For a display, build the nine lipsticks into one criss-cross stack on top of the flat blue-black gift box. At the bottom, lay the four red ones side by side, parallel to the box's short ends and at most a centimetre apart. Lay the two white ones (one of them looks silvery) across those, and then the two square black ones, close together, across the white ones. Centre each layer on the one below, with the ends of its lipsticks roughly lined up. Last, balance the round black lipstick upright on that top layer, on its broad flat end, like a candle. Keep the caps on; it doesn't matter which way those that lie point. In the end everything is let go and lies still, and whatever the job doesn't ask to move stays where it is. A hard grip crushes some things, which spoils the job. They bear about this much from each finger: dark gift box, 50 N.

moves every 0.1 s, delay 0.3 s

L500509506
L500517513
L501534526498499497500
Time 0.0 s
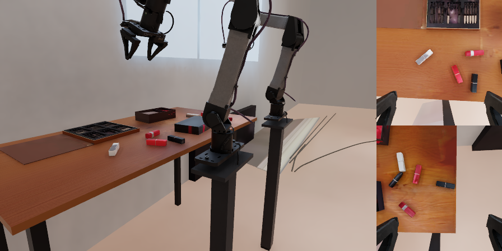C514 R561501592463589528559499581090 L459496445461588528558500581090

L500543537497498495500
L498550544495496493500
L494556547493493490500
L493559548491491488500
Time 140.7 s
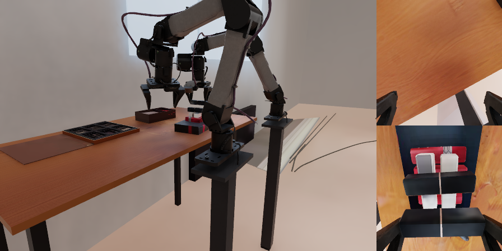C514 R512545527498600500412498547075 L475538457492597525594499535089

R501499498
R501499497500501500490
R501499497
R501499497500501500504
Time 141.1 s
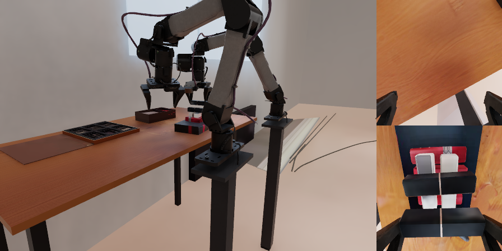C514 R512546527498600500412498547075 L475538457492597525594499535089

R501499497
R501499497
R501499498500501500490
R501499498
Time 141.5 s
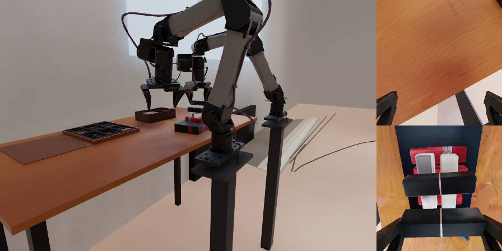C514 R512546527498600500412498547075 L475538457492597525594499535089

R501499499500501500504
hold
hold
R501504499
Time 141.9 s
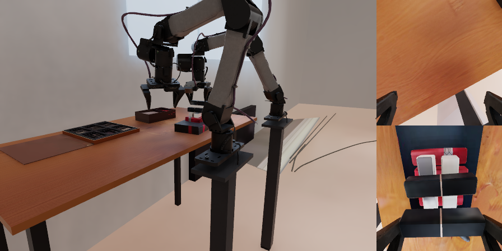C514 R512546527498600500412498548075 L475538457492597525594499535089

R501508498500500500490
R500512498500500500504
R498512498
R496512497
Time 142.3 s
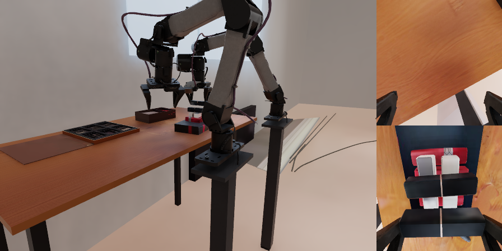C514 R512546526498600500412499548075 L475538457492597525594499535089

R496513496500501501490
R496512496
R497510498500500500504
R497507500
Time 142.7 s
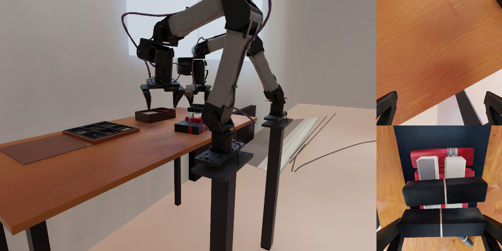C514 R513550526499600500412499548075 L475538457492597525594499535089

R498504501
R499503501500500500490
R499503501
R499503501500500500504
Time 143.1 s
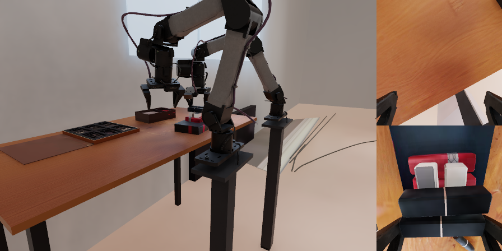C514 R512552525498600500413499548075 L475538457492597525594499535089

R500503501
R500503501
R500502501500500500490
R499501501500500500504
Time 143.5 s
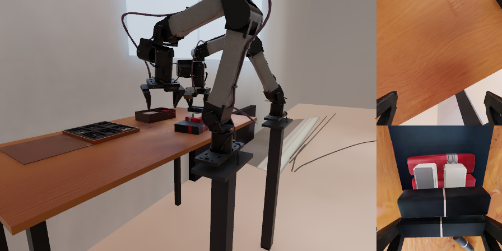C514 R512552525498600500413498548075 L475538457492597525594499535089

hold
R499503501
R499504501500500500490
R499504501500500500515
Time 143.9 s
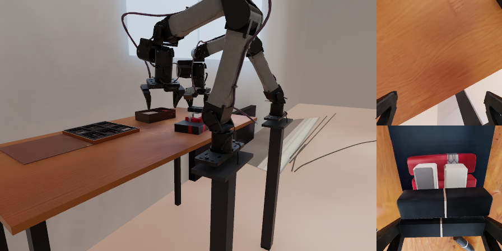C514 R512552525498600500413498548075 L475538457492597525594499535089

R500504501500500500515
R500503501500500500511
R500503501
hold
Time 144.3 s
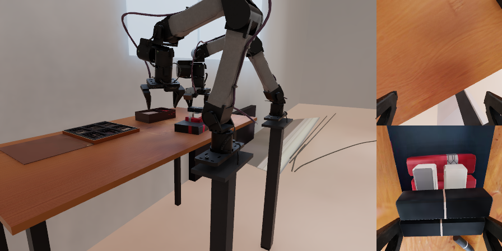C514 R512553525498600500413498548083 L475538457492597525594499535089

hold
R499489501
R498477501
R497464501500502499500
